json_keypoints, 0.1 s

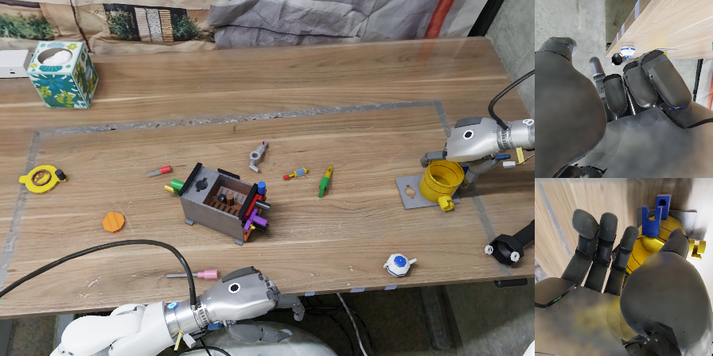R 550 -445 63, -20 18 -96, 65 76 1, 73, tips -64 121 240, -62 214 239, -92 134 186, -105 129 163, -107 127 139. L 236 -73 65, -7 -63 -77, 70 -58 41, 22, tips -70 145 218, -69 178 218, -36 153 135, -15 153 131, 1 157 123. Camera 23 -17 876, 55 -3 -84, -5 -100 0
{"right": {"points": [573.2, -465.7, 178.7, 519.5, -479.9, 62.6, 580.0, -409.3, 63.2], "thumb": [-64.2, 121.2, 239.9], "index": [-62.2, 214.3, 238.6], "middle": [-91.8, 134.0, 185.8], "ring": [-105.1, 129.3, 162.5], "little": [-107.3, 127.3, 139.0]}, "left": {"points": [244.4, 2.3, 158.1, 250.4, -85.6, 74.0, 221.3, -61.2, 56.7], "thumb": [-69.8, 144.9, 218.1], "index": [-68.6, 177.7, 218.4], "middle": [-35.6, 153.0, 135.1], "ring": [-15.1, 153.5, 130.7], "little": [1.2, 157.3, 123.1]}}

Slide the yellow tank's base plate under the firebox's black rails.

{"right": {"points": [573.2, -464.0, 188.0, 533.1, -462.1, 72.3, 565.0, -424.6, 72.3], "ring": [-105.0, 129.3, 162.4]}, "left": {"points": [244.3, 2.2, 158.1, 251.0, -86.1, 74.3, 220.8, -60.8, 56.4], "thumb": [-69.9, 145.1, 218.0], "index": [-68.4, 177.2, 218.3], "middle": [-35.6, 153.1, 134.9], "little": [1.2, 157.2, 123.2]}}
